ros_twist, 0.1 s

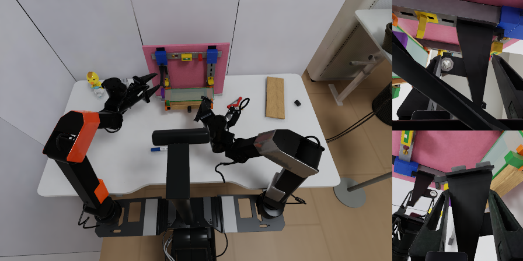R 314 -83 175, 97 17 -15, -5 -45 -89, 41. L 436 109 198, 71 -70 -10, 17 3 98, 55. Camera -147 -32 806, 49 -1 -87, -5 -100 -1

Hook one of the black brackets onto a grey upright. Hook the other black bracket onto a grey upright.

right_twist: {linear: {x: 0.000, y: 0.000, z: 0.000}, angular: {x: 0.00, y: 0.00, z: 0.00}}
right_gripper: {position: 0.028}
left_twist: {linear: {x: -0.016, y: 0.019, z: 0.005}, angular: {x: 0.00, y: 0.00, z: 0.00}}
left_gripper: {position: 0.056}
